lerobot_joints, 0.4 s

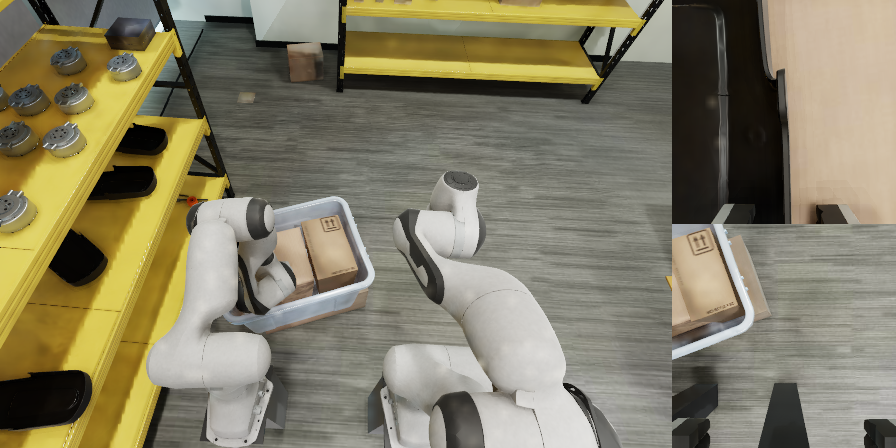R joints -1 -39 0 -159 -1 120 44, 324 -258 713, -1 -1 -100, 0 -100 1, 78. L joints 5 65 -13 -127 -45 204 74, 404 258 227, 10 9 -99, 25 -97 -7, 31. Camera -164 -13 1559, 55 1 -84, 5 -100 2
{"right_j1.pos": -1.1, "right_j2.pos": -39.0, "right_j3.pos": -0.3, "right_j4.pos": -159.5, "right_j5.pos": -0.9, "right_j6.pos": 119.7, "right_j7.pos": 44.4, "right_grip.pos": 100, "left_j1.pos": 4.9, "left_j2.pos": 65.3, "left_j3.pos": -13.1, "left_j4.pos": -127.2, "left_j5.pos": -45.3, "left_j6.pos": 204.3, "left_j7.pos": 74.4, "left_grip.pos": 39}

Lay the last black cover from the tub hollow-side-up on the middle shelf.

{"right_j1.pos": -1.1, "right_j2.pos": -39.0, "right_j3.pos": -0.3, "right_j4.pos": -159.5, "right_j5.pos": -0.9, "right_j6.pos": 119.7, "right_j7.pos": 44.4, "right_grip.pos": 100, "left_j1.pos": 4.9, "left_j2.pos": 65.3, "left_j3.pos": -13.1, "left_j4.pos": -127.1, "left_j5.pos": -45.3, "left_j6.pos": 204.3, "left_j7.pos": 74.4, "left_grip.pos": 0}
